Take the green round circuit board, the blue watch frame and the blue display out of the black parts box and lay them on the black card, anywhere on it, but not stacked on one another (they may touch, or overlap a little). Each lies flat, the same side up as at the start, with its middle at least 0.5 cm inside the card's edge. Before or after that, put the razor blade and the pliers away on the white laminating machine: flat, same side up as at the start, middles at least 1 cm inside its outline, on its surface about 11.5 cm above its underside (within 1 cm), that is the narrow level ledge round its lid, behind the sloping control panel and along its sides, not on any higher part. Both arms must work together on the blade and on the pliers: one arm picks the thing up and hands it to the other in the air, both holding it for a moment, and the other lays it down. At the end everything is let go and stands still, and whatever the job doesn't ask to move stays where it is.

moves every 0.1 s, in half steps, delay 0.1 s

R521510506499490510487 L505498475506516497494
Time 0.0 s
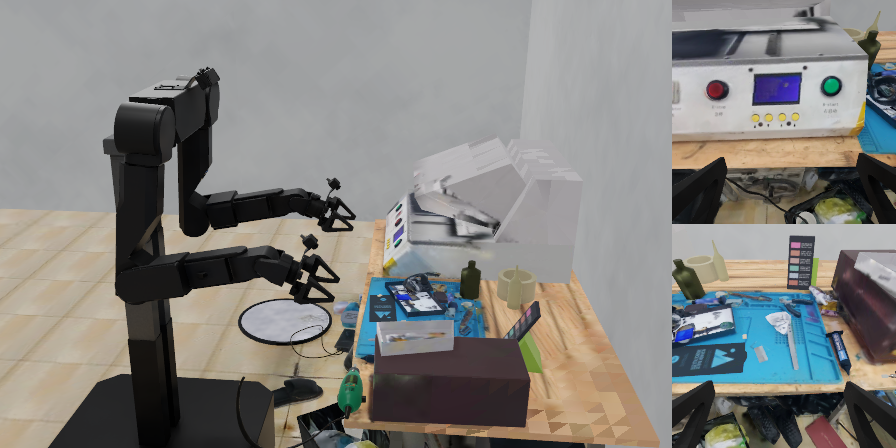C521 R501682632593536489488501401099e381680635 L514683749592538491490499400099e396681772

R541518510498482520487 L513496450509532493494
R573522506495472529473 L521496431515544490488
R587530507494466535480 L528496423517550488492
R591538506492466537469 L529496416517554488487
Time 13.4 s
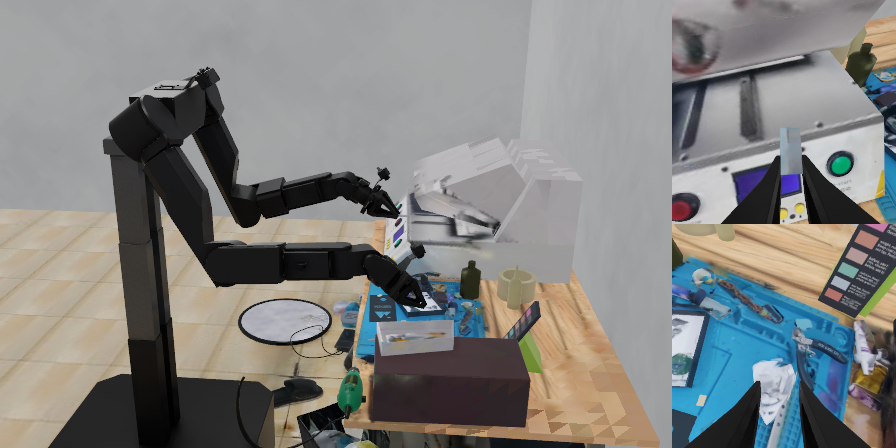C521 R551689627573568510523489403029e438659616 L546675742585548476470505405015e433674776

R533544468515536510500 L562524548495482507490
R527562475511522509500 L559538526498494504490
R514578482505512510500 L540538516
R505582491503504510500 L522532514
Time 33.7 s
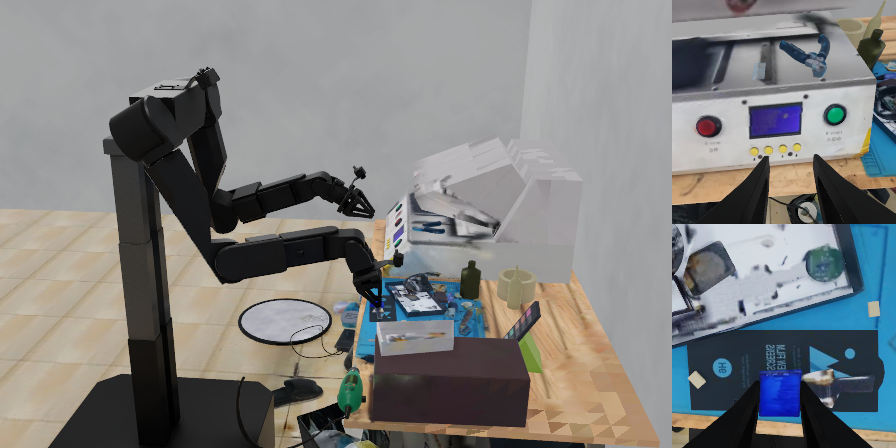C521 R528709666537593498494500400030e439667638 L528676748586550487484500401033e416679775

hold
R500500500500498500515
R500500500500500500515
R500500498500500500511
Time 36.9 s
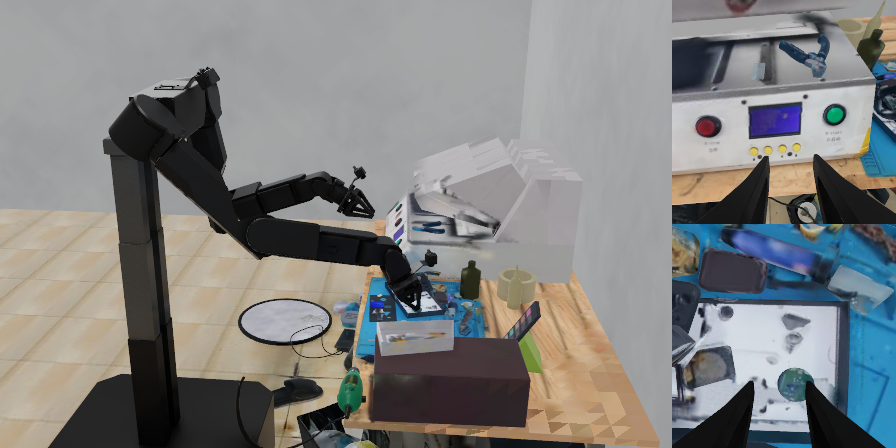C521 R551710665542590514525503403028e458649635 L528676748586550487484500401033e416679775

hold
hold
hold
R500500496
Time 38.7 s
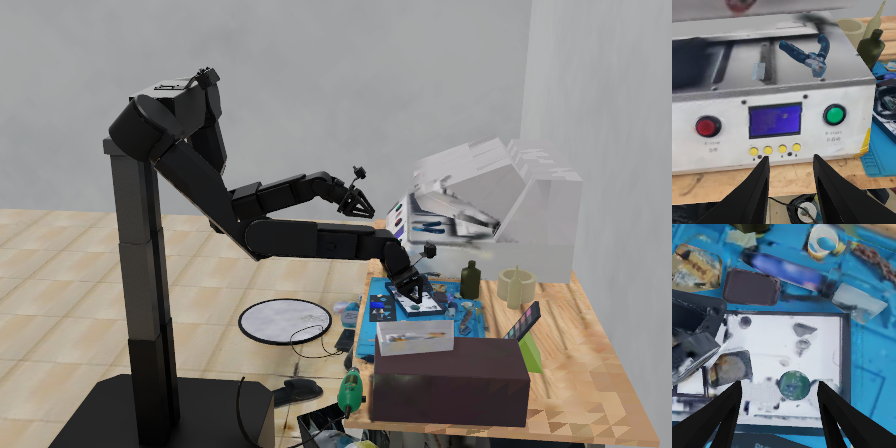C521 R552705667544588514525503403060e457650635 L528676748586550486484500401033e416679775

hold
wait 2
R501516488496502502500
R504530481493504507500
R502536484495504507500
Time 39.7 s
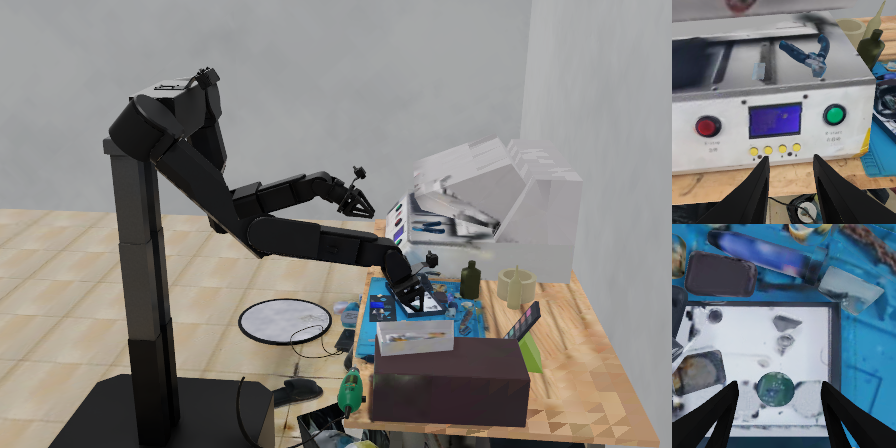C521 R553710663544589511523500403063e459649636 L528676748586550486484500401033e416679775

R497508510
R497508510
R497506510
R497506508
R499504510
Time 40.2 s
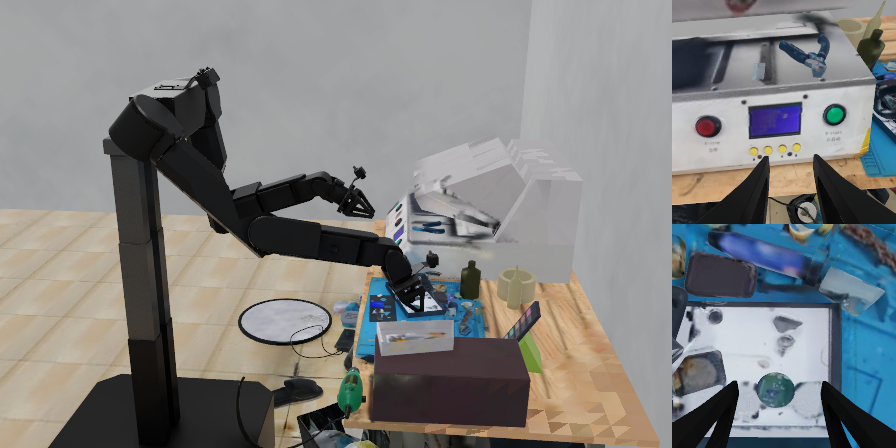C521 R553710664543589510523500403063e459648636 L528676748586550486484500401033e416679775

R499504508
R497504508
R497504508
R497504508
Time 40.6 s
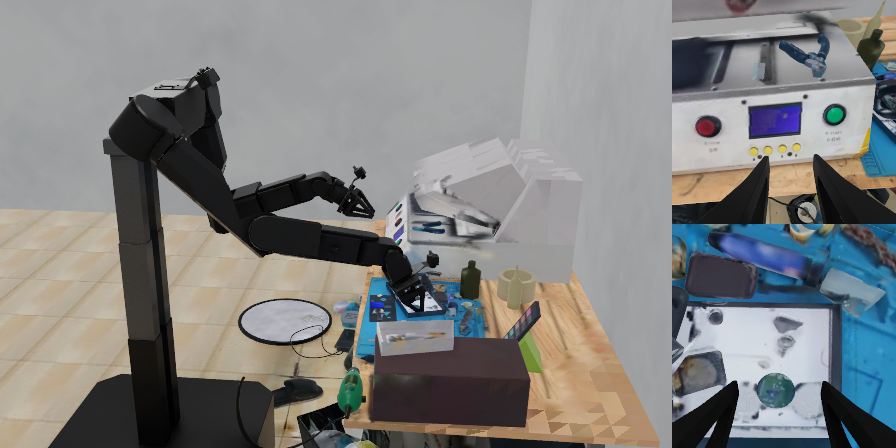C521 R553710664543589510523500403063e459648636 L528676748586550486484500401033e416679775

R497504508498498502460
R497504506500500502460
R498504496500502502471
R499504488498502502491
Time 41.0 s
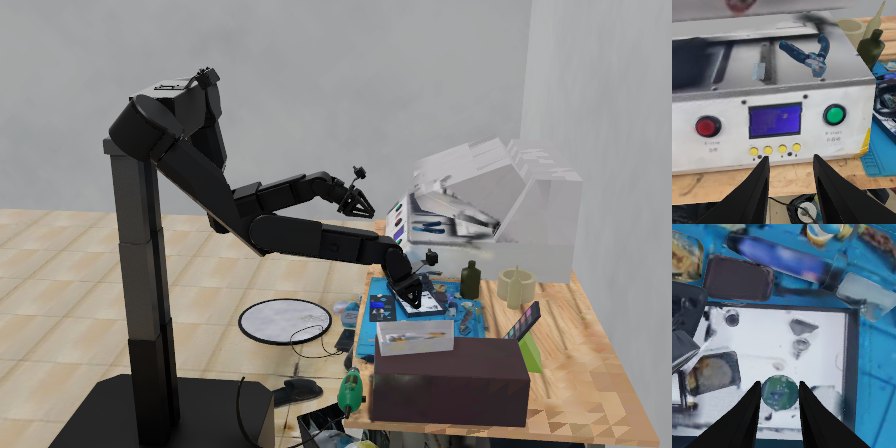C521 R553710667543589511525500403028e460648637 L528676748586550486484500401033e416679775

R499504488500502500493
R499504488500502500493
R497504492500502502493
R503482492500502498490
R509460493501502492490
R490450479501506490490
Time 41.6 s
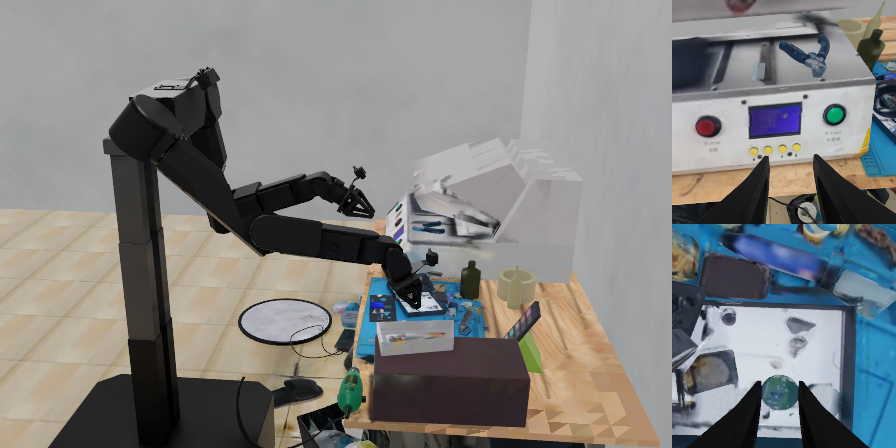C521 R553710666543590510524500403027e459649637 L528676748586550486484500401033e416679775

R468446465501514490490
R442458452501518494490
R430466449502520496490
R445474458501518494490
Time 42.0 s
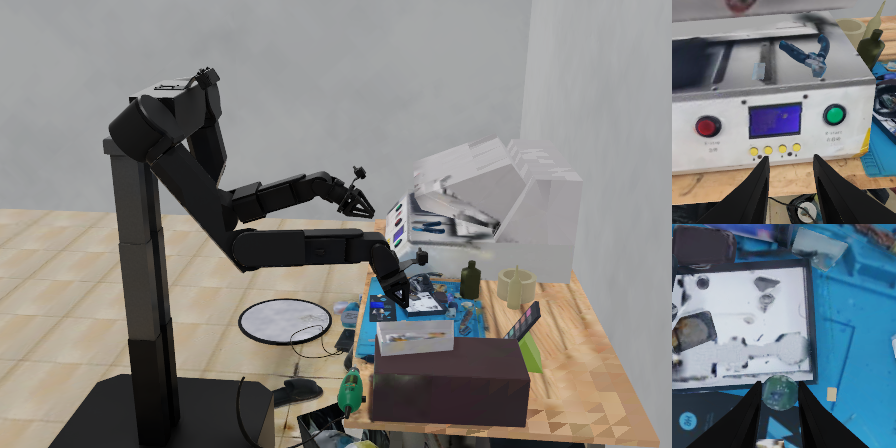C521 R542706658542591504511499401027e449657631 L528676748586550486484500401033e416679775

R458482468501512494490
R482498484501506494490
R497512490501502494490
R501512494
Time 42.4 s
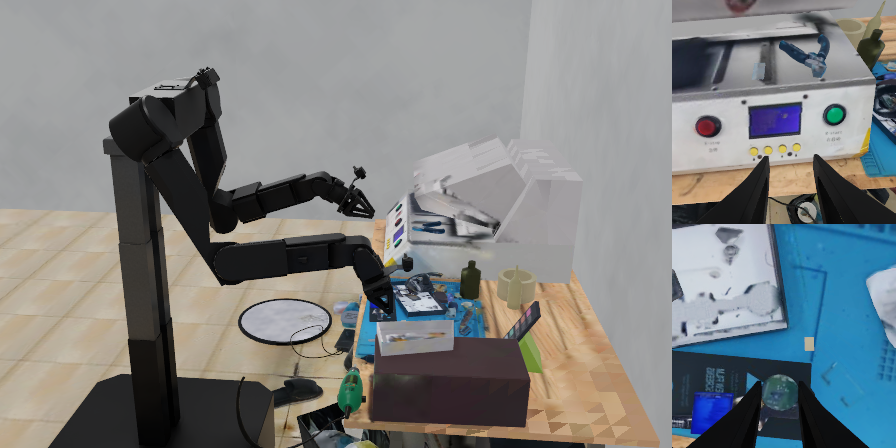C521 R535707653542591501504500400027e440663627 L528676748586550486484500401033e416679775

R501510494
R502506498
R500504500
hold
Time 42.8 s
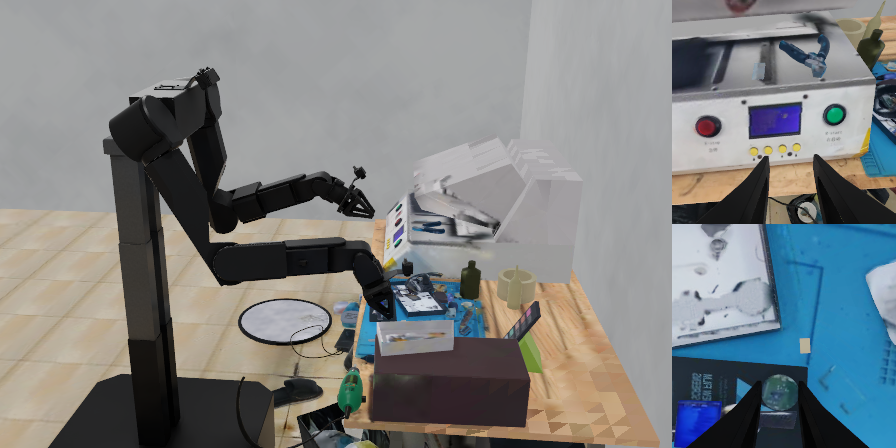C521 R535710652543590501502499400027e440663627 L528676748586550486484500401033e416679775

R500496504
R502494504
R502494504
R502494504
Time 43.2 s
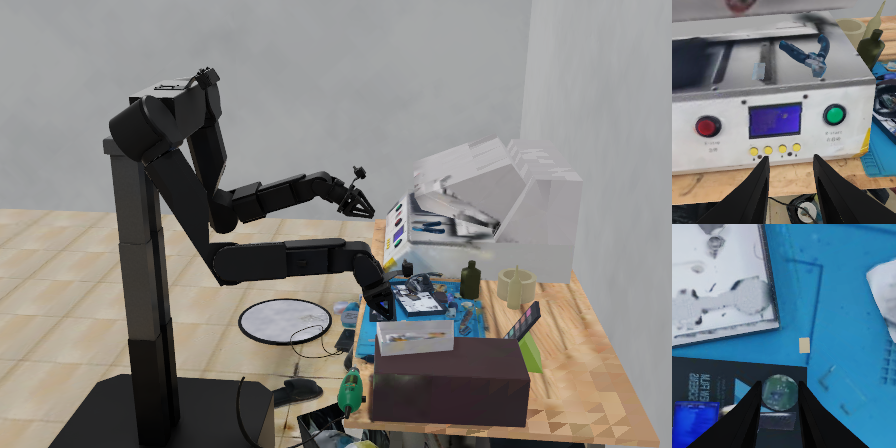C521 R535710651543590501502499400027e440663627 L528676748586550486484500401033e416679775

R500496502
R500496502
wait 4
R502498502500498500514
R502498502500498500509
R502498500500500498506
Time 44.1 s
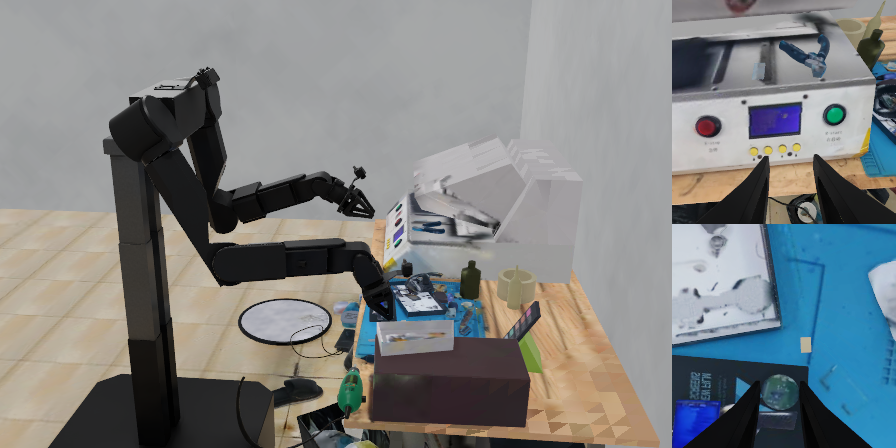C521 R534710652543590501503500400033e439663627 L528676748586550486484500401033e416679775

hold
hold
hold
R500478500
R500456500
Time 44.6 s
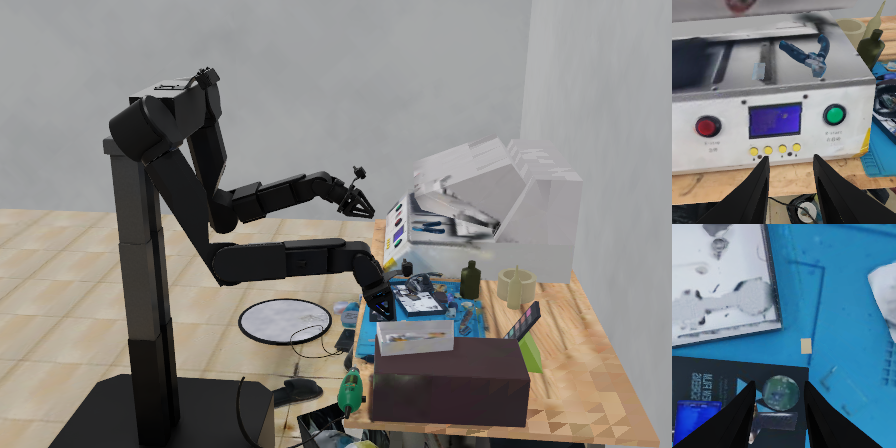C521 R534710652543590501503500400036e439663627 L528676748586550486484500401033e416679775

R507448529498496500500
R514454555494492501500
R520468588494488501500
R526474624496482502500
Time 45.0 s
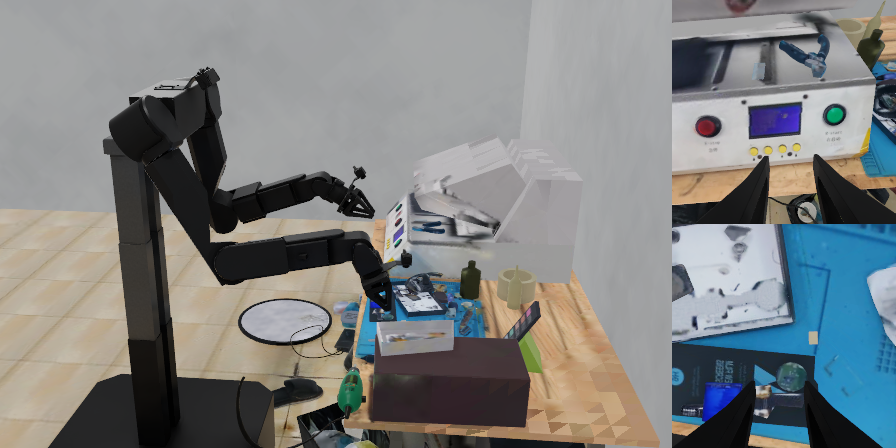C521 R534704657540592500505498400036e441662629 L528676748586550486484500401033e416679775

R522486626494482505500
R518498611493486507500
R515506601493488509505
R519508599493486509505
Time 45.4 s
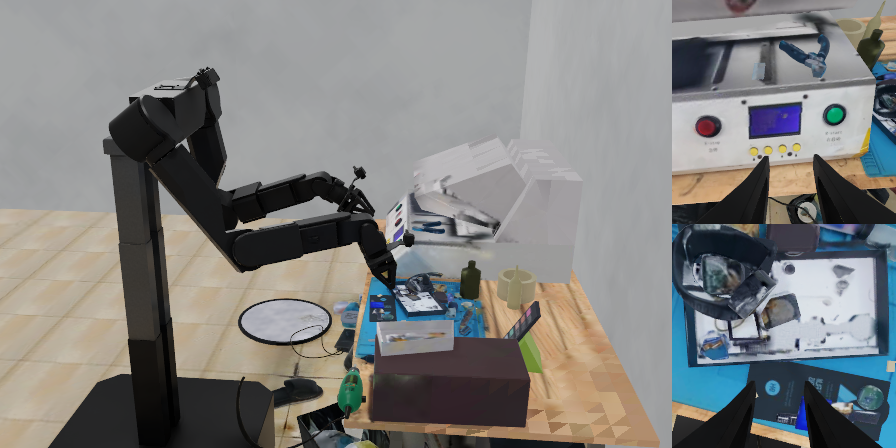C521 R537702680538593502516496401037e449659642 L528676748586550486484500401033e416679775

R525516566494490505500
R530528531494498503500
R516526500494502505500
R502514498e516484500
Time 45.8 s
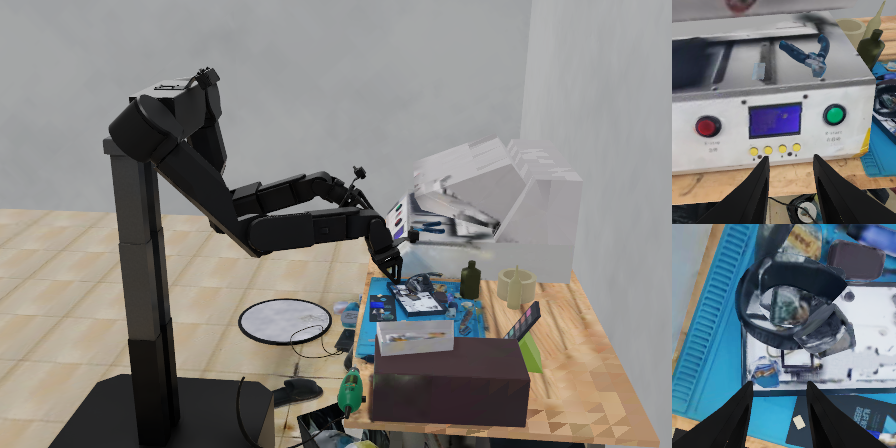C521 R541705690535594501520494402040e456654651 L528676748586550486484500401033e416679775

R503498506e510488497
R508492499
R511492491
R511492491
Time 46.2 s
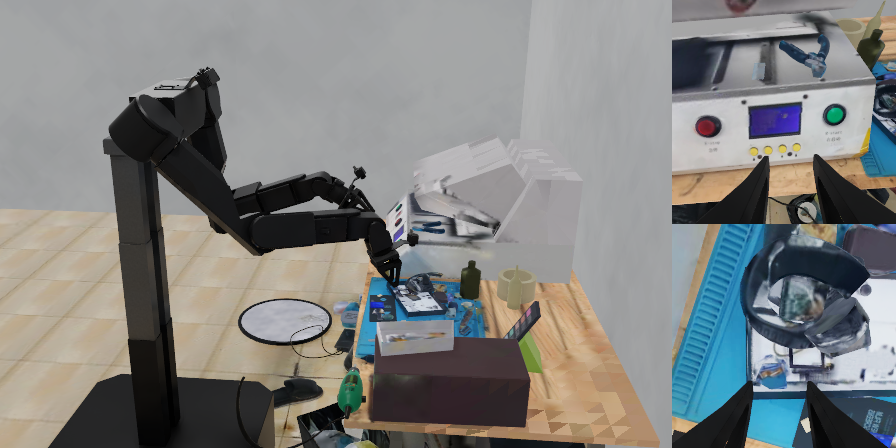C521 R540707692533594501522494403040e457653652 L528676748586550486484500401033e416679775

R507496491
R503500494
R501504494
R502502496
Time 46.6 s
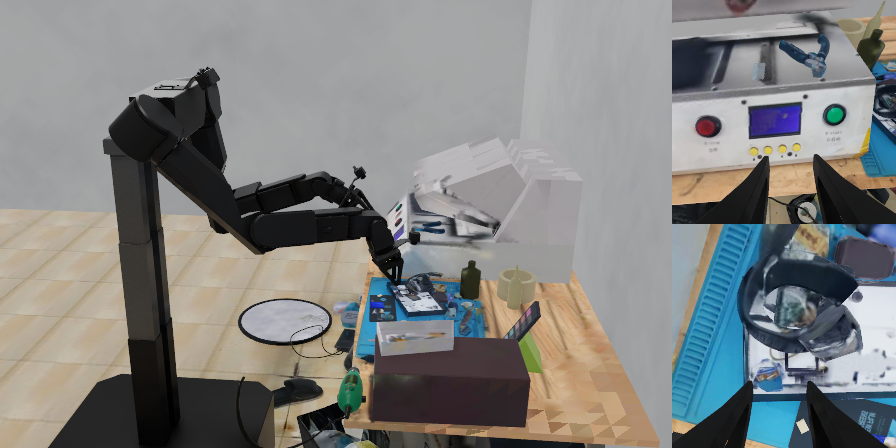C521 R541706692534594501521493403040e458652652 L528676748586550486484500401033e416679775

hold
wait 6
R500508500500500500495
R498516500500500500495
R496518500
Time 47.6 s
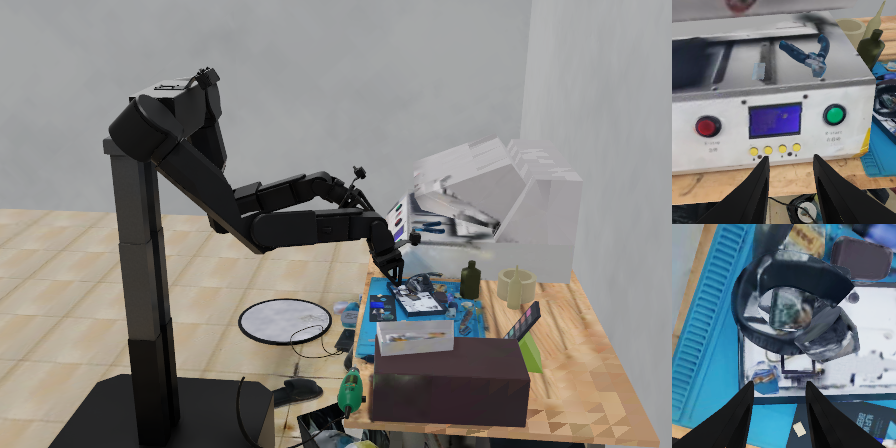C521 R542706691535594500521493402037e458652651 L528676748586550486484500401033e416679775

R496516504
R497518506
R495518509
R495514513
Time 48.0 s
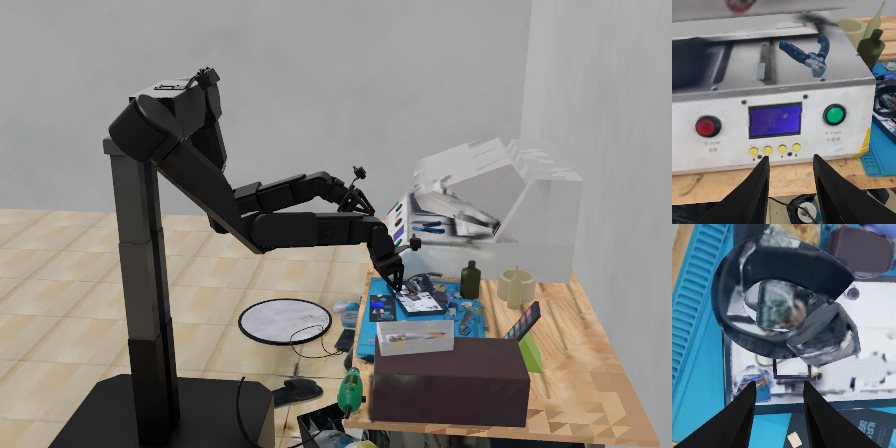C521 R542709689535594499520492402036e458652651 L528676748586550486484500401033e416679775

R496510515e506492499
R492510515e506494499
R491508507
R492510501
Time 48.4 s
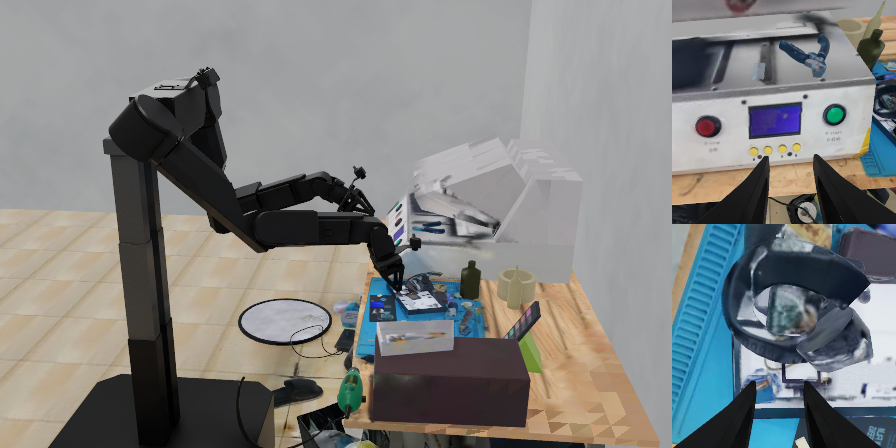C521 R542710691535594500521493403036e459651652 L528676748586550486484500401033e416679775

R494508501
R494508501
R496506500
R496506500
R496506500
R496504500
R496504500
R496504500
R496504500
R496504500
R496504500
R498504500
R498504500
R498504500
R498504500
R498504500
R498504500
R498504500
hold
hold
hold
R498502500
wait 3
R500496500500500500490
R500494498500500500490
R502494498500500500485
R504494496500500498490
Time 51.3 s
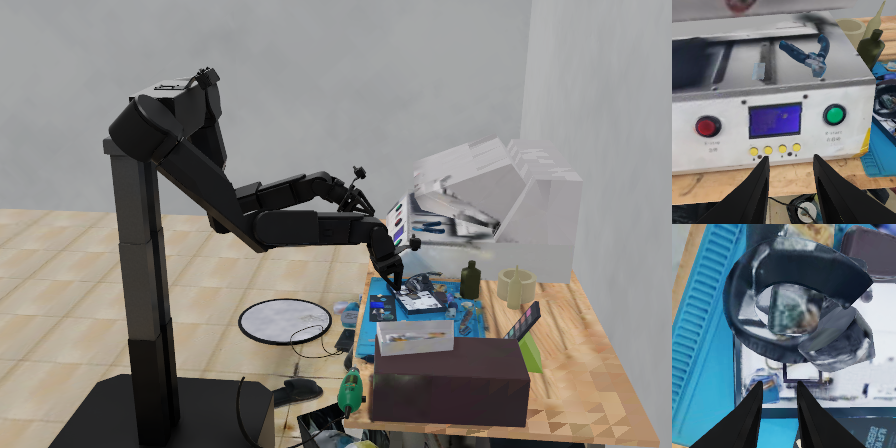C521 R542710691535594501521493403023e459651652 L528676748586550486484500401033e416679775

R505494493500500498487
R507492493500500498492
R507494491
R507494491e507490489
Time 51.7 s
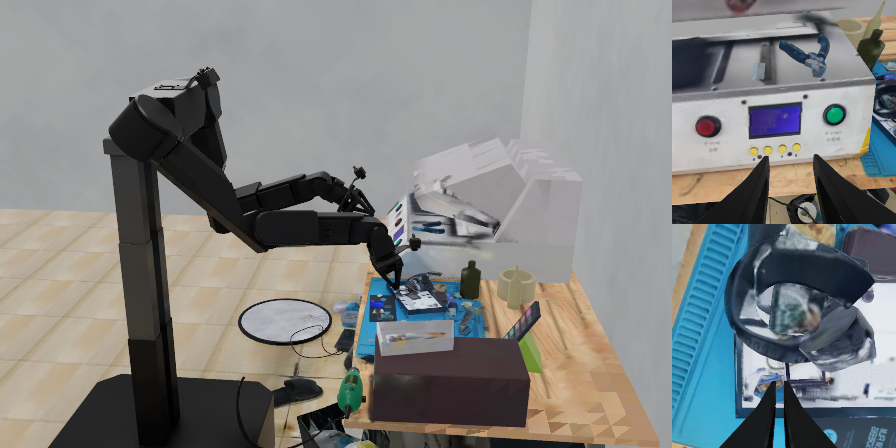C521 R542710691535594501522493403005e459651651 L528676748586550486484500401033e416679775

R505494491e507490489
R507490491
R505486493
R507484491
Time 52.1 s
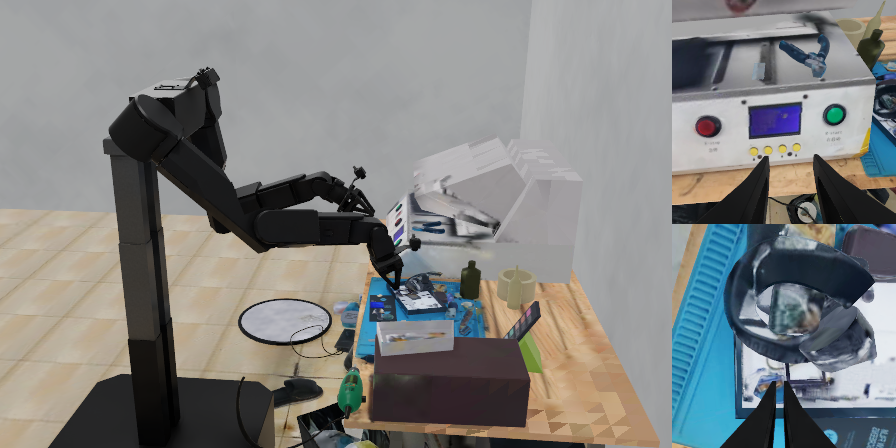C521 R542710691535594501521493403005e460650651 L528676748586550486484500401033e416679775

R500500500500500500500
R500500500
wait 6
R503486508508500497500
R504474516515500494500
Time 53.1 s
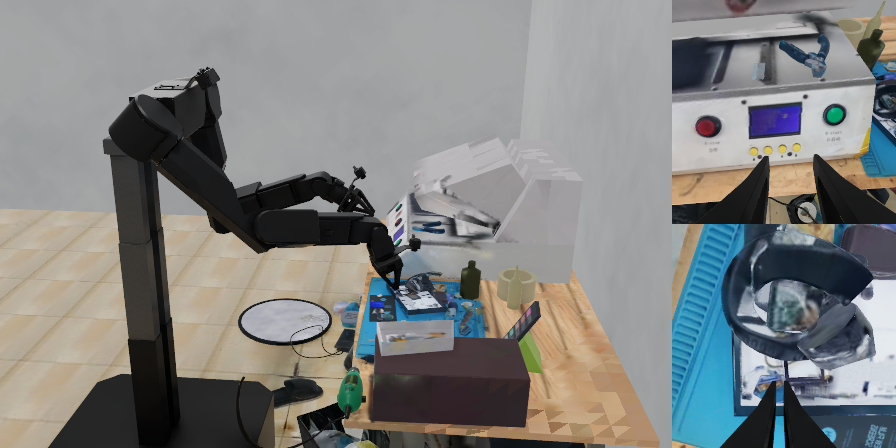C521 R541710691534594501521494402005e460650650 L528676748586550486484500401033e416679775

R506470517513498495500
R510468515507498493500
R513470513503500494500
R513474511503500494500
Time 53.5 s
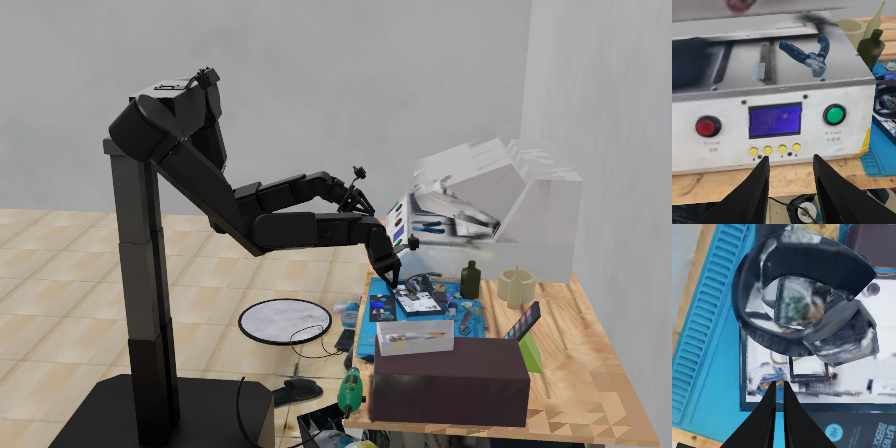C521 R540709692534594506521499402005e458652649 L528676748586550486484500401033e416679775

R513474509501498494500
R515474508501498494500
R515474508501498494534
R515474506502500496534
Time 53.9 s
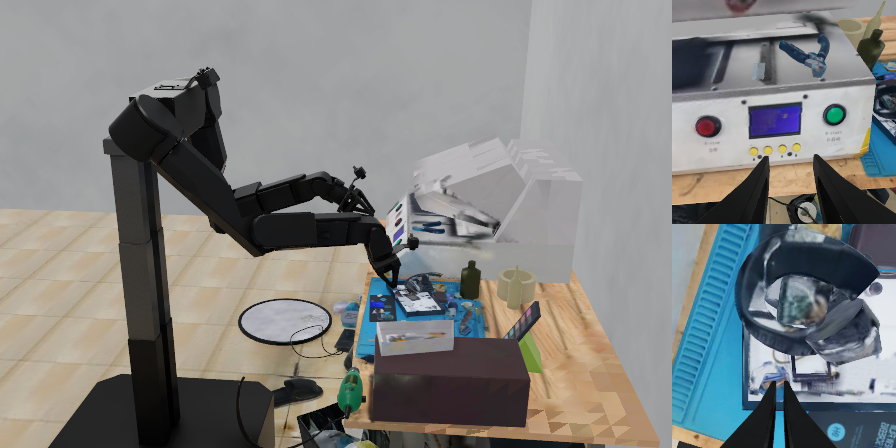C521 R540709692534594507521499402005e458652649 L528676748586550486484500401033e416679775

R515474506502500496521
R511482507
R509484507
R509486505
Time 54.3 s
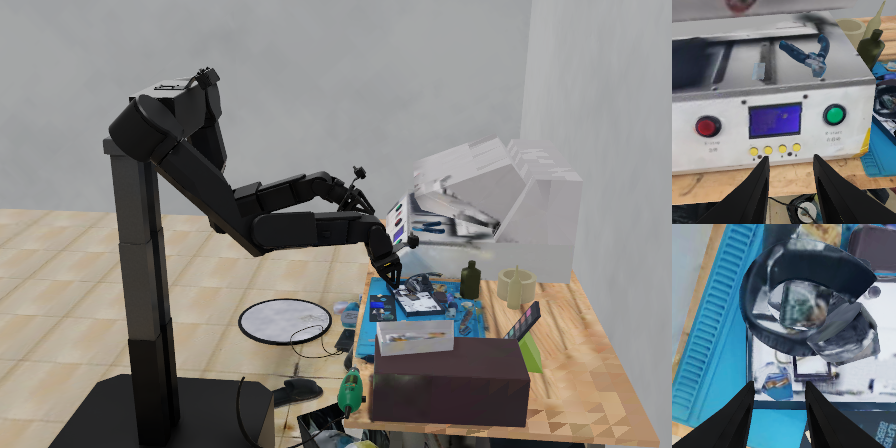C521 R541708693535593507521500402038e458652649 L528676748586550486484500401033e416679775

R506490503
R502494504
hold
hold
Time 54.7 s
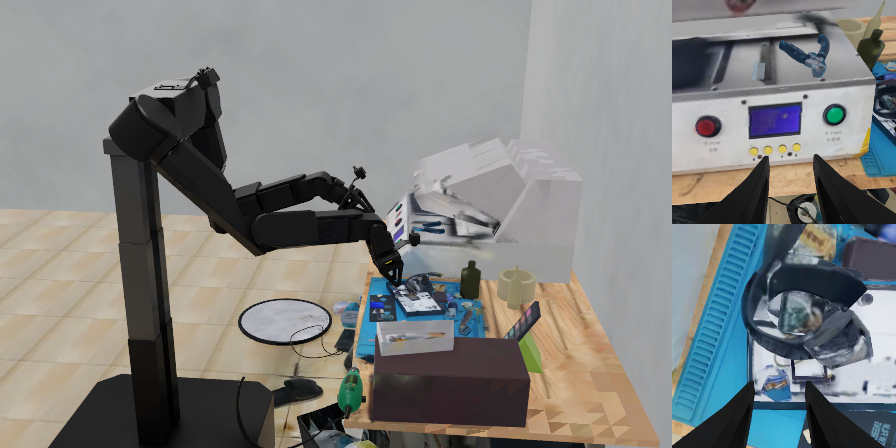C521 R542707693536593507521500402038e459651649 L528676748586550486484500401033e416679775

hold
hold
hold
hold
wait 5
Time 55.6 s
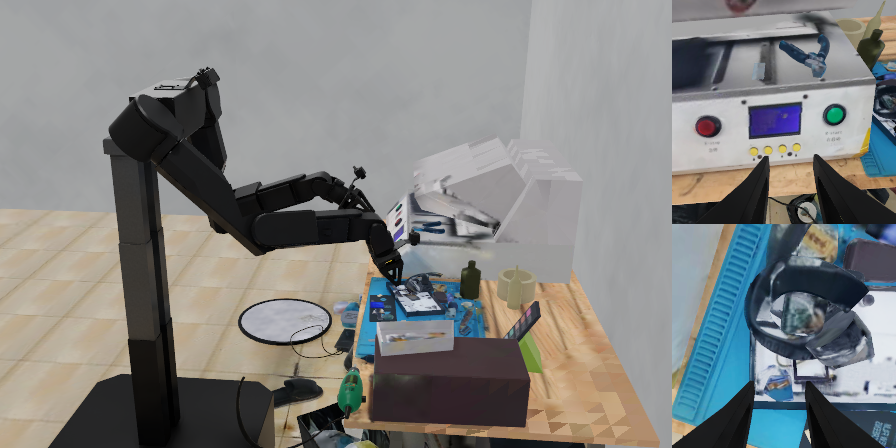C521 R542706693536593507521500402038e459651649 L528676748586550486484500401033e416679775

R498506498500500502489
R494512499500500502489
R492516497498500504494
R487522495499500506500
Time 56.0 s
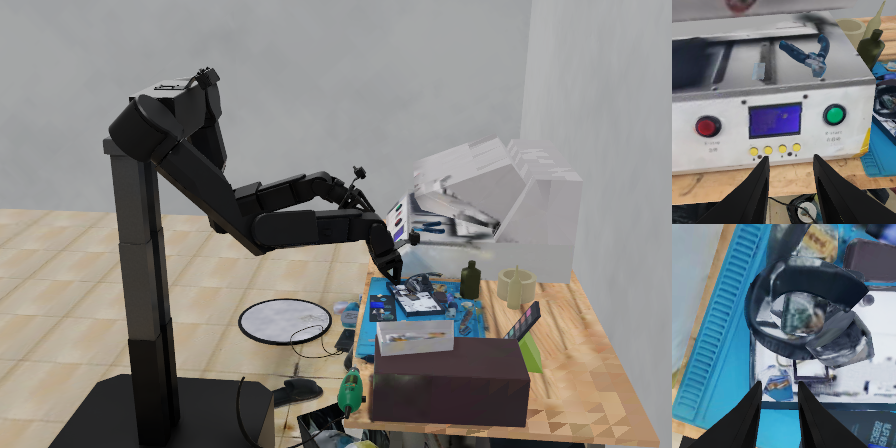C521 R542706693536593507521500402027e459651649 L528676748586550486484500401033e416679775

R487520495499500506500
R489520495
R491518495
R491518495
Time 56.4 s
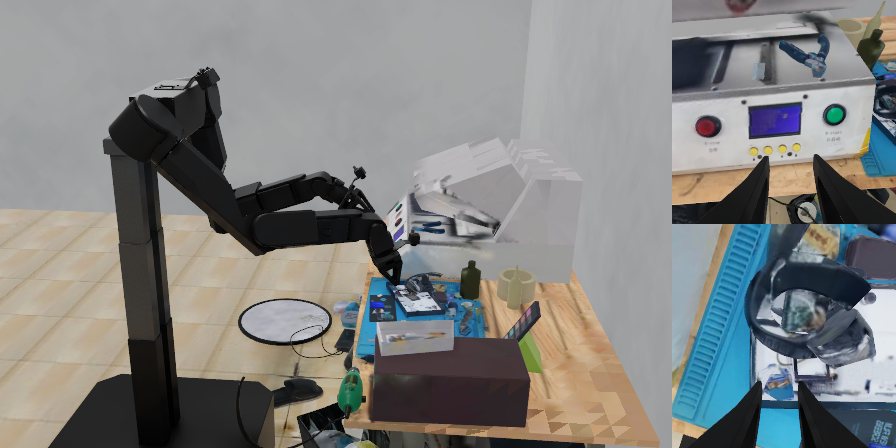C521 R541707693535593507521500402027e459651649 L528676748586550486484500401033e416679775

R492516497
R491516495
R494512497
R496506498
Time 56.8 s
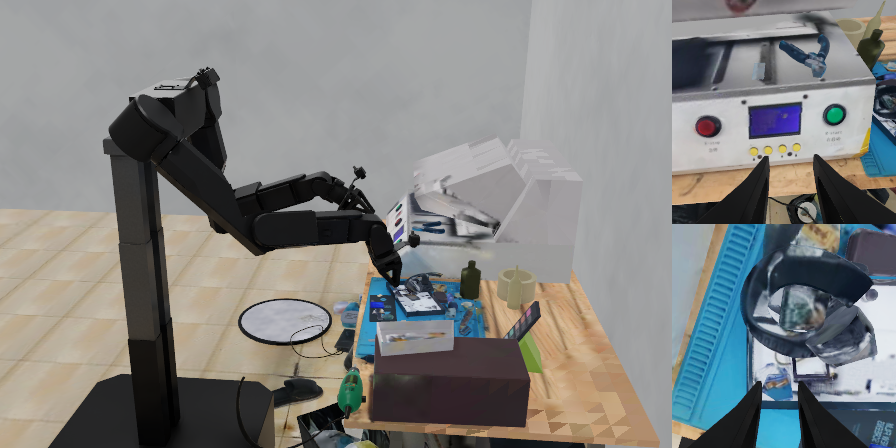C521 R541708693534594507521499402027e459651649 L528676748586550486484500401033e416679775

R498504498
R498504498
R498504498
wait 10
R500500500500500500523
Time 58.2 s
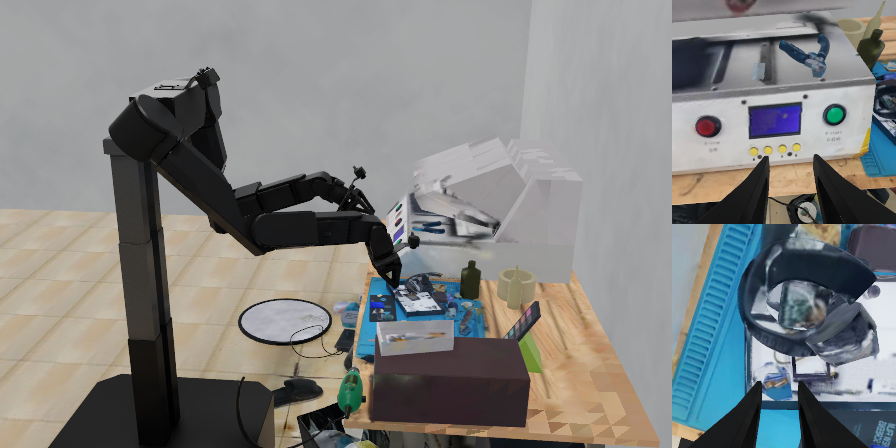C521 R541708693534594507521499402027e459651649 L528676748586550486484500401033e416679775

R500500500500500500523
R500500500500500500512
hold
hold
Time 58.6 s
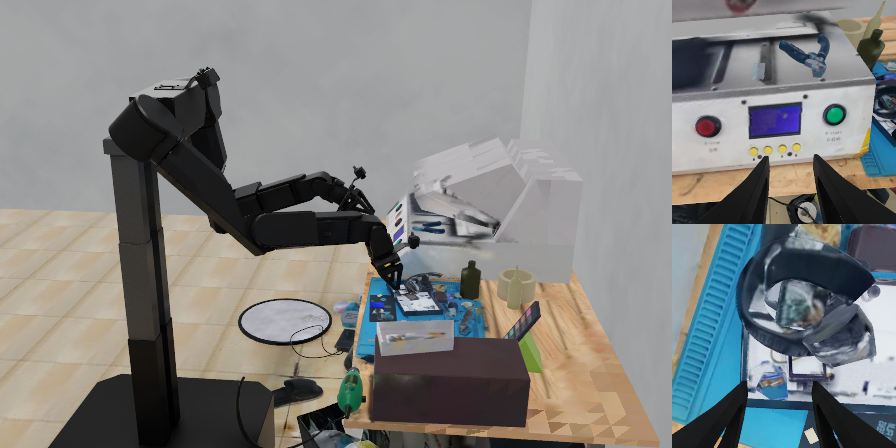C521 R541708693534594507521499402049e458651649 L528676748586550486484500401033e416679775

hold
R499502494
R497506490
R497512490
R499516490
R501516488
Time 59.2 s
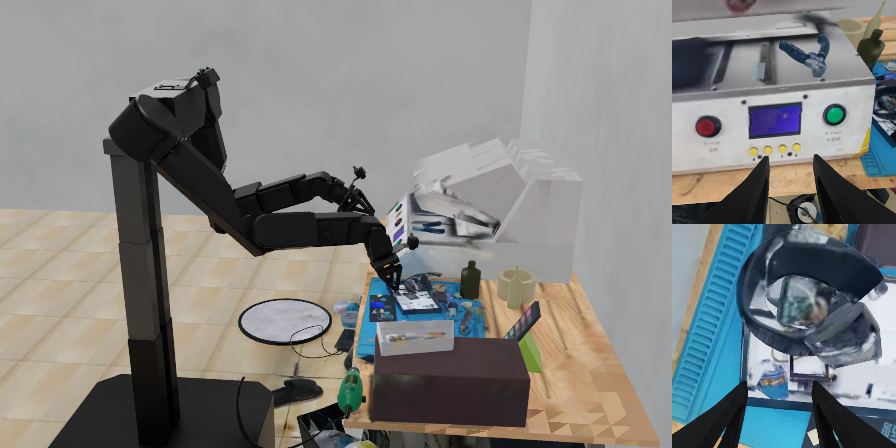C521 R540709693534594507522500402049e458652649 L528676748586550486484500401033e416679775

R499512488
R497508490
R497508490
R497508490
R497508490
R497508490
R499508490
R497508490
R497508490498502502469
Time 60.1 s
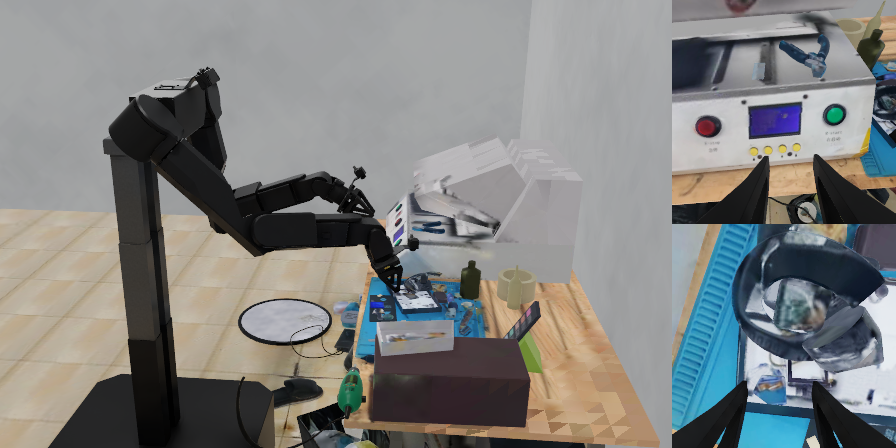C521 R541710693535593508522500402049e458652649 L528676748586550486484500401033e416679775

R497506490498502502469
R499504492500502500482
R500502496500500500494
R500502496500500500494
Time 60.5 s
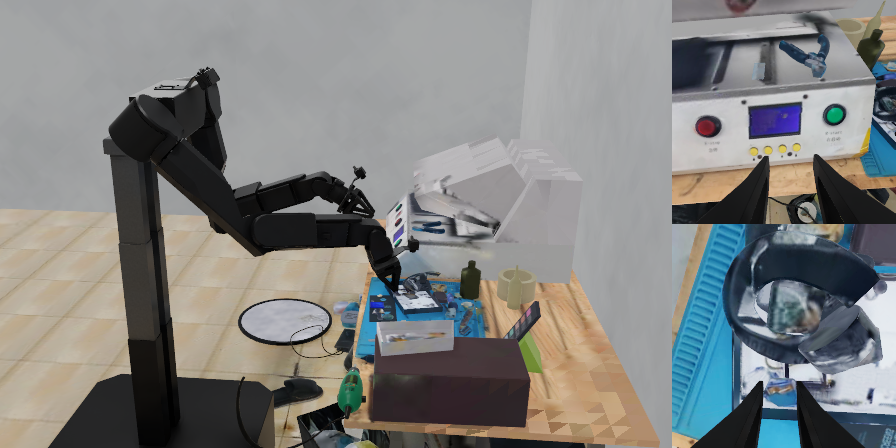C521 R540711692534594507521500402024e458652649 L528676748586550486484500401033e416679775

R500502496500500500494
R506496497500500498504
R514488500
R512466499501500494500
R508444499503502488500
R489440473503514490500
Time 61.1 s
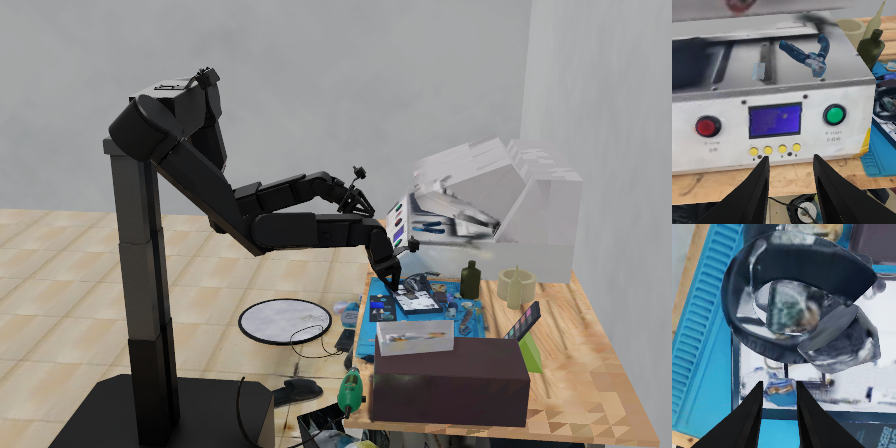C521 R540710691534594506520499402024e458652648 L528676748586550486484500401033e416679775

R471444457502524496500
R473462459502524496500
R484474466504520496500
R496492482504508496500e494502479
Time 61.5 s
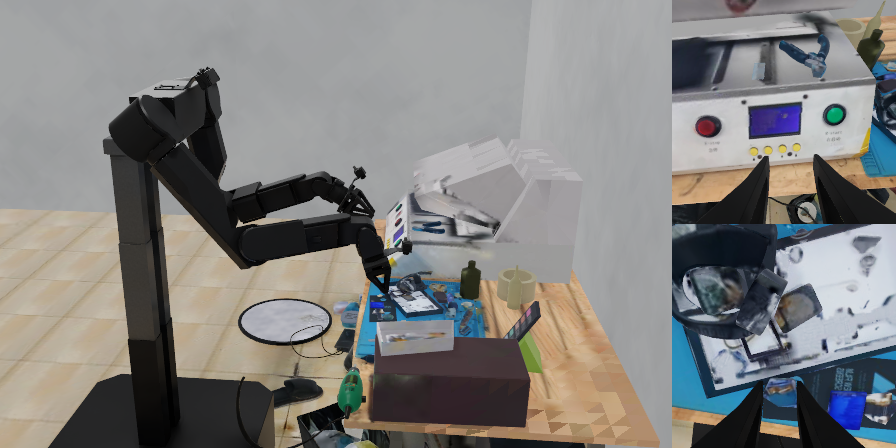C521 R533707680531595500503499400024e452657641 L528676748586550486484500401033e416679775

R509506487501500492500e500496482
R511504493499498492500
R511496505
R507496511
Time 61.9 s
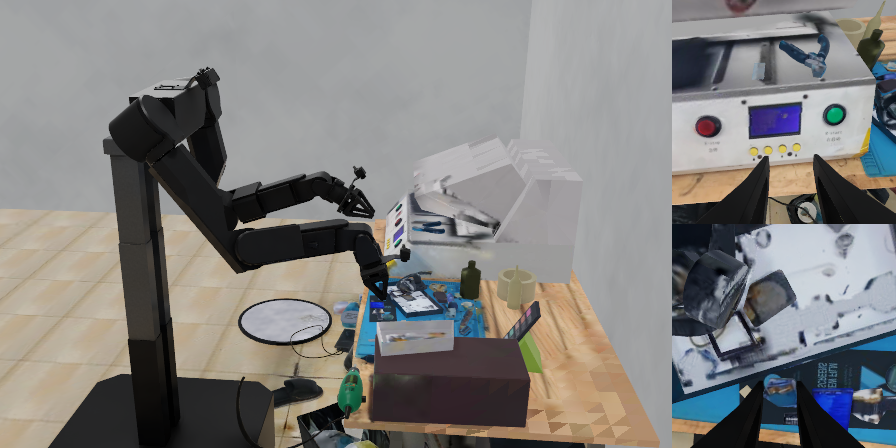C521 R532709676533594499499499400024e450658638 L528676748586550486484500401033e416679775

R507496511
R507492513
R508488515
R506488515
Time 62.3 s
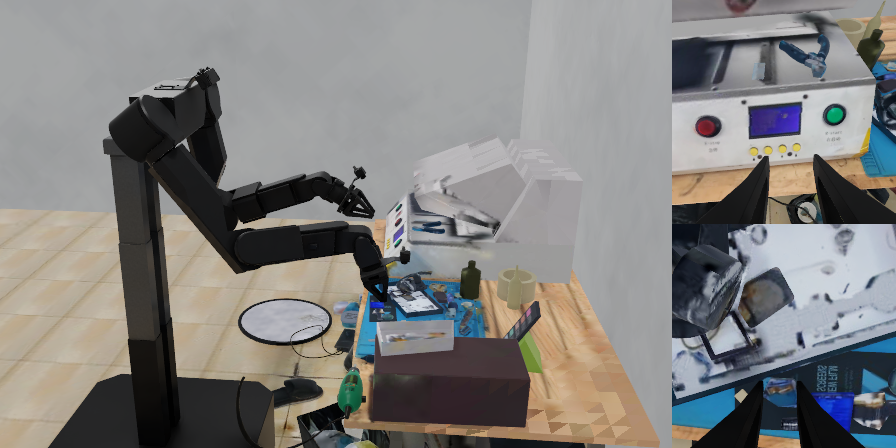C521 R532711676533594499499499400024e450658638 L528676748586550486484500401033e416679775

R506488515
R506488515
R505488513
R505490513
R505490511
R505490511
R505490511
R503494510
R502496504
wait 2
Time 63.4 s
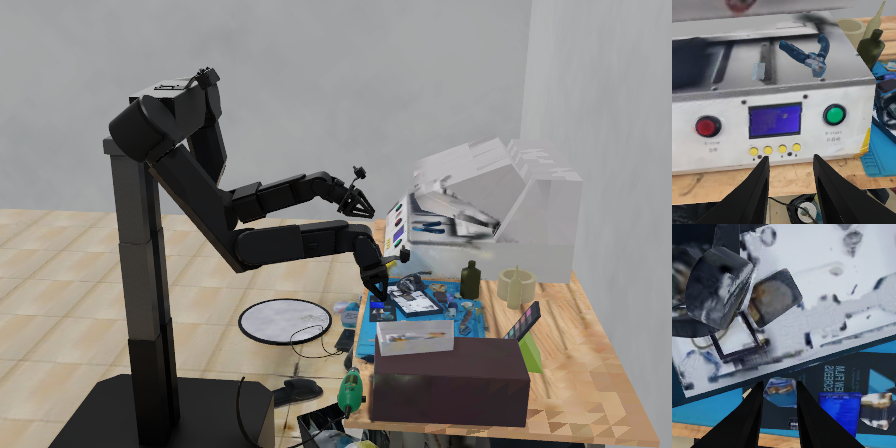C521 R532711677533594499499500400024e450659639 L528676748586550486484500401033e416679775

R502498498500500500514
R502498498500500500509
R502498500500500500505
hold
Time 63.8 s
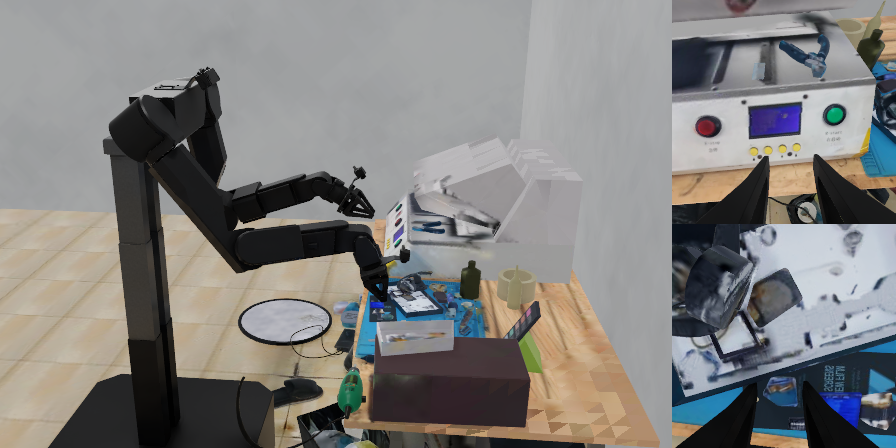C521 R532711677533594500499500400034e450658639 L528676748586550486484500401033e416679775

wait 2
R502472500
R502448500
R495446529499486492486
R482460552497474490486
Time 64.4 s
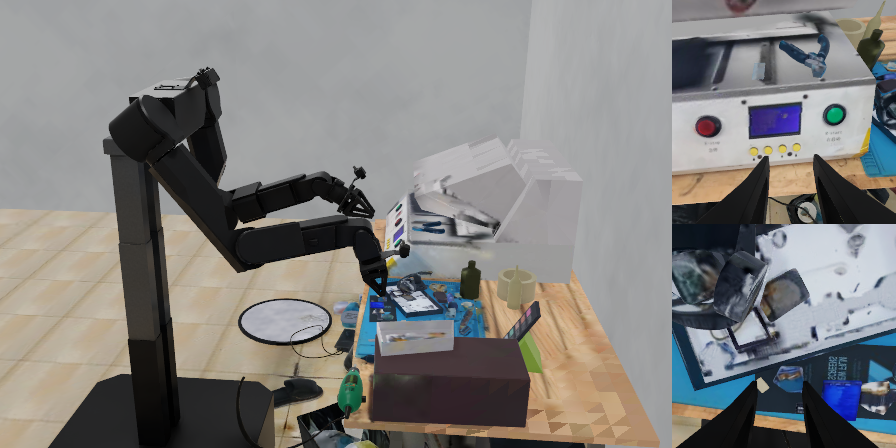C521 R531707679531595501500501400034e450658639 L528676748586550486484500401033e416679775

R466496556497472492482
R463520552497472494489
R467548530498484500494
R479554508
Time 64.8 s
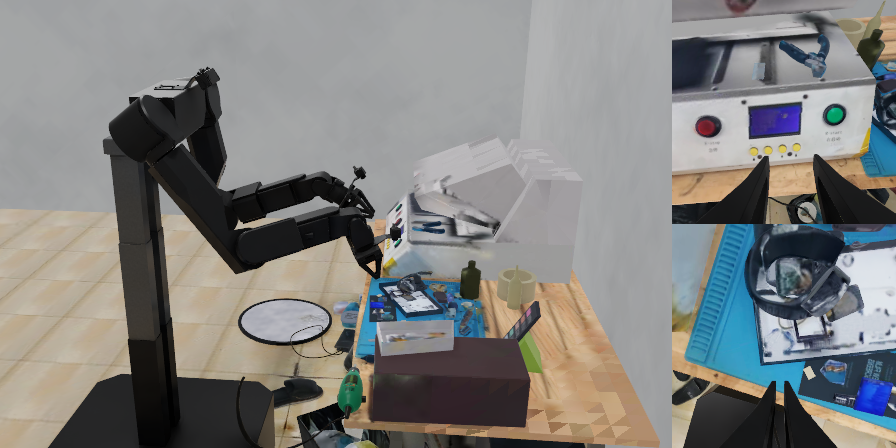C521 R528702691537593508519500402006e450659640 L528676748586550486484500401033e416679775

R488544499
R486544498
R486534500
R486524500
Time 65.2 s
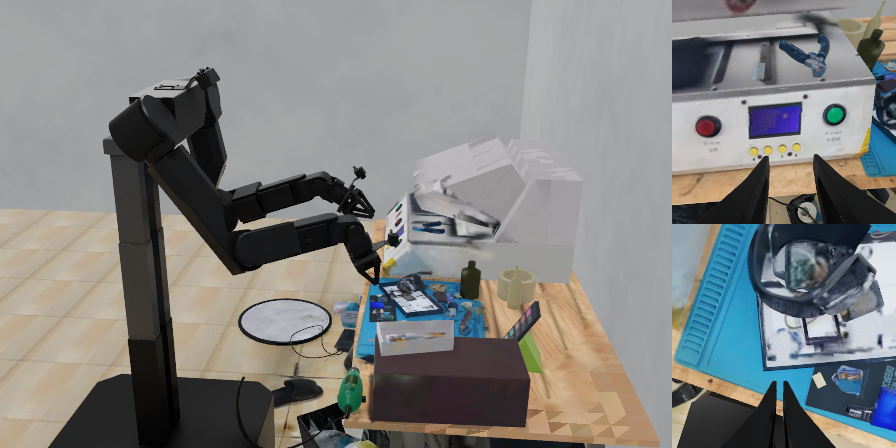C521 R528707692538592508521500402004e449660640 L528676748586550486484500401033e416679775

R486518502
R486518502
R486518502
R486518502e500500498
R490514501e502498498
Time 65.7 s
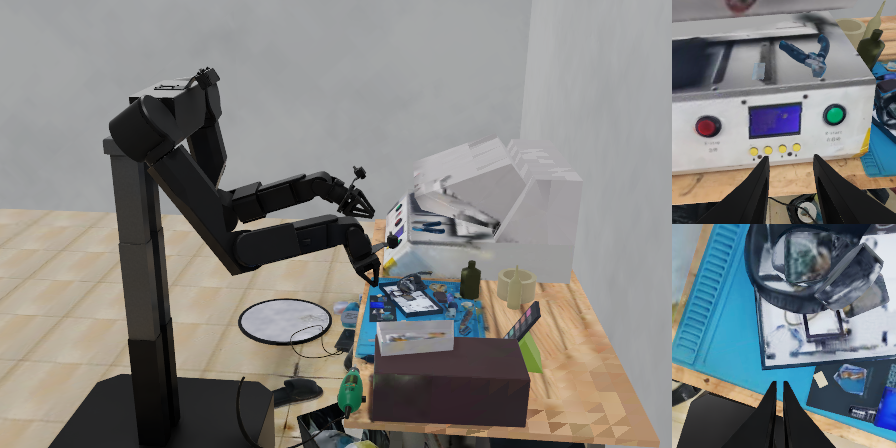C521 R528708692538592508520500402004e448660641 L528676748586550486484500401033e416679775

R497506494
R503502490
R503502490
R501502492
R501500494
R501500494
R502500496
R501500494
R502500496
hold
